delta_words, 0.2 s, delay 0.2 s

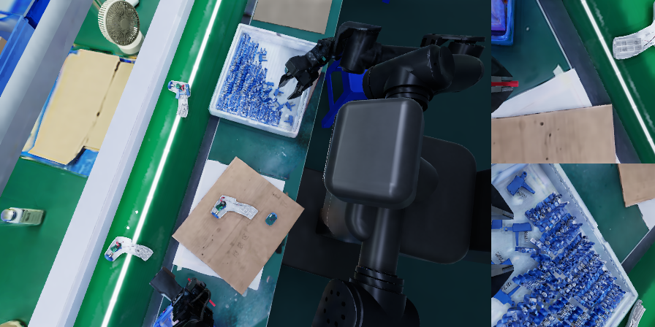R 148 902 474, -48 84 -25, -55 -7 84, 48. L -161 907 -173, -19 96 18, 68 0 73, 4. Camera 1005, 0 97 22, 100 0 0

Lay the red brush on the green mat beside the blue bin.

R left 10 up 1 near 51 tipaway 1 ccw 12 tipright 1 open 1 L right 58 down 2 near 41 tipnear 1 cw 1 close 4
